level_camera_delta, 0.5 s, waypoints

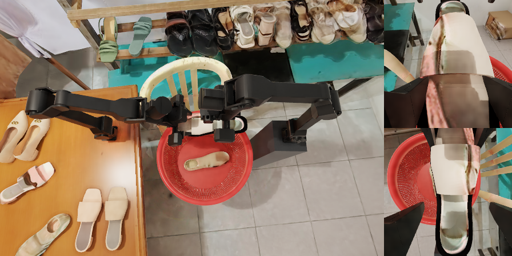R 79 711 229, -21 98 2, 2 -1 100, 86. L -10 776 235, 82 57 -2, -3 1 -100, 63. Camera 921, -1 96 27, 100 1 0

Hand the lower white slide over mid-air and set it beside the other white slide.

R500500500 L448501336497557494460
